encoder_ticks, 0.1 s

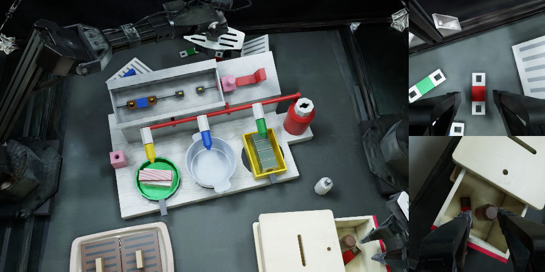R joints 75 -21 52 -47 52 72, -222 -286 131, -11 61 -78, 85 46 24, 28. L joints 30 47 -33 16 60 -50, 330 -33 36, 33 -12 -94, -31 -95 1, 40. Camera -283 18 805, 42 0 -91, -5 -100 -2
2905,1807,2636,1508,2638,2866,28,2384,2584,1676,2230,2729,1476,40

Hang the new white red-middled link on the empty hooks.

2889,1803,2631,1496,2641,2864,28,2383,2607,1678,2234,2713,1468,40
